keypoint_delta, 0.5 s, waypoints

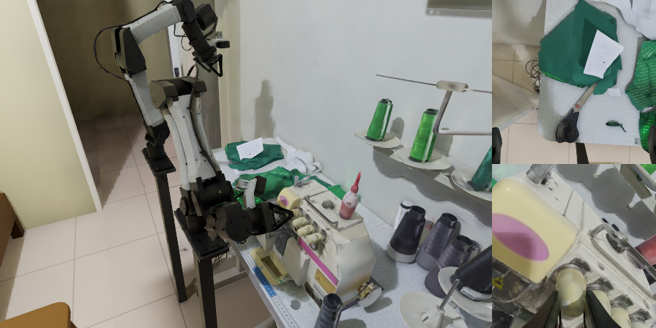R 97 467 547, 90 17 41, 40 -70 -59, 19. L -124 262 1161, 40 89 21, 50 -2 -86, 98. Camera 659, 0 51 86, 100 0 0

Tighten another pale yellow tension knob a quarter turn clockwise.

R473497503512509475511488465 L500500500
